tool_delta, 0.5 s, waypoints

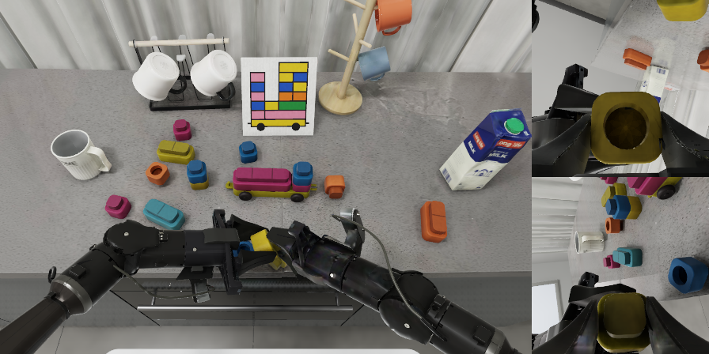R 33 533 221, -72 41 56, 37 91 -19, 38. L 4 540 216, 93 34 15, -25 29 92, 41. Camera 697, 1 84 55, 100 -1 0

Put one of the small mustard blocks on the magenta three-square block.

R501499503501501499501 L500500500500500500459
